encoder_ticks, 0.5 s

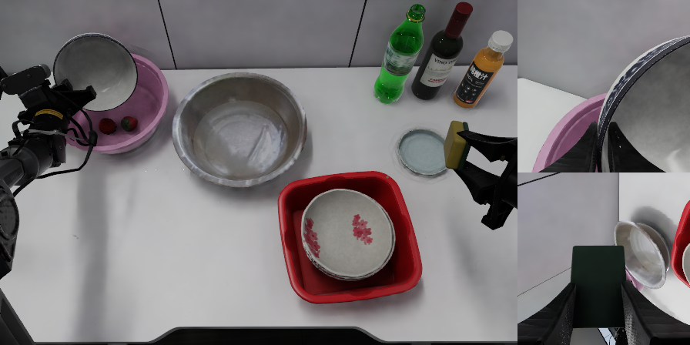R joints -20 61 -47 66 54 26, 307 -256 310, 76 50 -42, -52 8 -85, 34. L joints 9 117 -67 -2 -23 -12, 549 406 130, 89 18 -42, 28 -94 19, 8. Camera 2 1 846, 45 3 -89, 2 -100 -2
1825,2746,1513,2798,2664,2343,34,2151,3383,1281,2026,1790,1916,8

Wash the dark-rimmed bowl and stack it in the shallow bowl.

1825,2746,1513,2798,2664,2343,0,2162,3421,1310,2040,1363,2146,0
